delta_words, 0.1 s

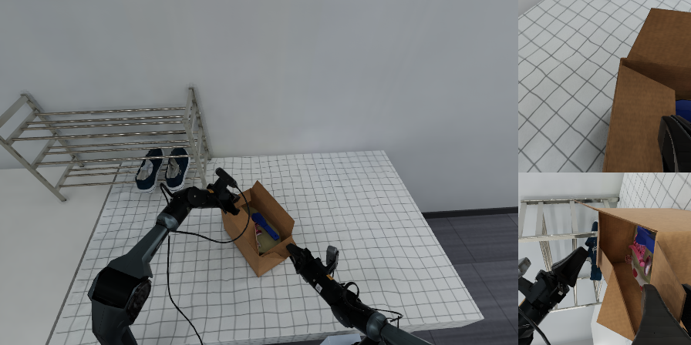R 107 737 346, -55 22 81, 15 97 -17, 21. L -73 704 516, 53 68 50, 68 1 -73, 0. Camera 926, 1 74 67, 100 -1 0

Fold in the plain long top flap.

R right 1 tipaway 0 open 1 L left 21 up 16 near 17 tipnear 2 ccw 6
